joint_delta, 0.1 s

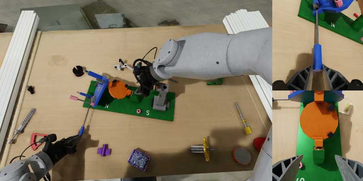R joints -137 79 111 -99 109 5 28, 429 -6 149, 10 47 -88, 97 -23 -1, 50. L joints -21 44 60 -126 -68 24 -17, 258 252 33, 62 -49 -61, -19 -85 50, 13. Camera 101 15 757, 46 -2 -89, -5 -100 0

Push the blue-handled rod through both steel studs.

R500500500500500500500501 L493497506501498503505487
